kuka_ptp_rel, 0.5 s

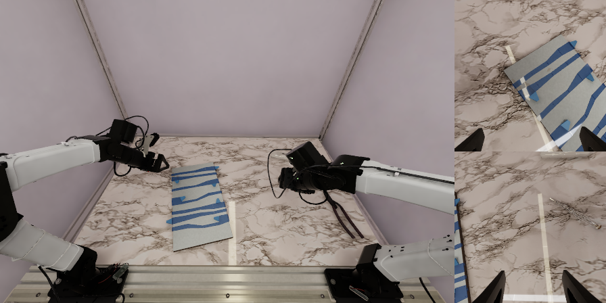R joints 45 72 52 -36 20 47, 268 -217 153, 62 12 -77, -7 -98 -21, 59. L joints -13 83 59 -30 16 1, 355 276 146, 50 -39 -77, -38 -90 20, 94. Camera -160 7 647, 77 -1 -64, 0 -100 2

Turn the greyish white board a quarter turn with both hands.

R: PTP_REL {A1 9.85, A2 7.00, A3 5.92, A4 -6.59, A5 1.65, A6 11.35}
R: GRIP(46.9)
L: PTP_REL {A1 0.67, A2 7.74, A3 6.76, A4 -4.34, A5 3.88, A6 8.58}
